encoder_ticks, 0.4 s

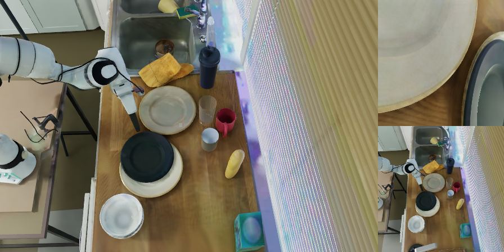R joints 5 9 16 -126 -58 119 85, 548 53 74, 24 -66 -71, 23 -67 70, 39. Camera 715 -569 1207, 4 47 -88, 100 -8 0
2108,2155,2231,620,1389,3401,3010,39

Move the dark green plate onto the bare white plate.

2109,2150,2232,611,1386,3404,3013,40
